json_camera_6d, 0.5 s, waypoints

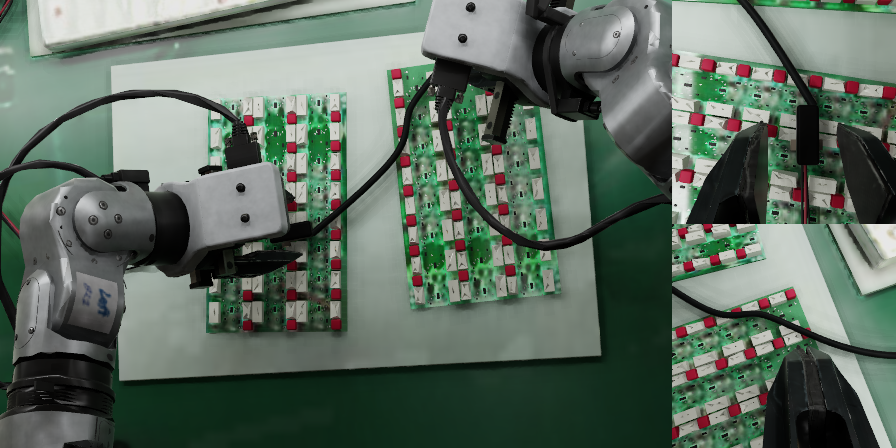R 92 -109 846, -48 -5 87, 24 -97 7, 0. L -38 2 880, 72 -1 69, 16 98 -15, 37. Camera 873, -21 -11 -97
{"right": {"position": [0.092, -0.109, 0.846], "rotation": [-0.841, -0.250, -0.481, 0.244, -0.967, 0.075], "gripper": 0.000}, "left": {"position": [-0.038, 0.002, 0.880], "rotation": [0.673, -0.219, -0.706, 0.157, 0.976, -0.153], "gripper": 0.037}}

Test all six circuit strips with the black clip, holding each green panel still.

{"right": {"position": [0.092, -0.109, 0.846], "rotation": [-0.840, -0.249, -0.482, 0.244, -0.967, 0.075], "gripper": 0.000}, "left": {"position": [-0.036, 0.004, 0.880], "rotation": [0.674, -0.220, -0.705, 0.154, 0.976, -0.157], "gripper": 0.000}}
